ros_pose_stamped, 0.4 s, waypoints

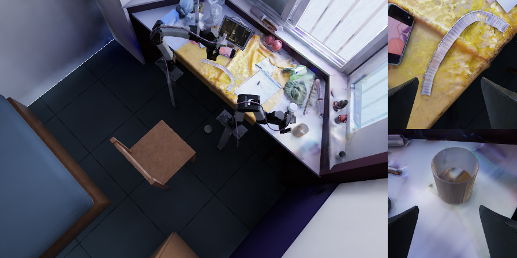R 238 -630 97, 59 -76 -26, -79 -61 -1, 86. L 222 73 223, 45 -52 -73, -76 -65 0, 86. Camera -580 -503 1650, 21 20 -96, 70 -71 0
right_pose: {position: {x: 0.2383, y: -0.6299, z: 0.0969}, orientation: {x: 0.711, y: -0.351, z: 0.548, w: 0.265}}
right_gripper: {position: 0.0858}
left_pose: {position: {x: 0.2224, y: 0.0733, z: 0.2227}, orientation: {x: 0.844, y: -0.387, z: 0.335, w: 0.156}}
left_gripper: {position: 0.0861}

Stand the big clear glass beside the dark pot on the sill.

right_pose: {position: {x: 0.2296, y: -0.6280, z: 0.0789}, orientation: {x: 0.719, y: -0.354, z: 0.538, w: 0.261}}
right_gripper: {position: 0.0865}
left_pose: {position: {x: 0.2224, y: 0.0740, z: 0.2235}, orientation: {x: 0.843, y: -0.391, z: 0.335, w: 0.157}}
left_gripper: {position: 0.0869}
